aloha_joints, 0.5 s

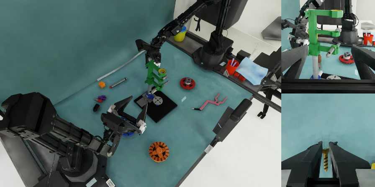R joints -32 8 34 5 28 -5, 205 -128 42, 15 32 -94, 86 -51 -3, 8. L joints -40 -14 77 -53 -84 22, -29 174 218, 24 -96 17, -97 -24 0, 62. Camera -332 450 824, 43 -42 -80, -69 -72 0
[-0.696, -0.244, 1.341, -0.932, -1.463, 0.384, 0.93, -0.565, 0.142, 0.588, 0.082, 0.488, -0.089, 0.11]

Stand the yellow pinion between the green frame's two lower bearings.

[-0.696, -0.244, 1.341, -0.932, -1.463, 0.384, 0.94, -0.562, 0.188, 0.607, 0.099, 0.434, -0.108, 0.00]
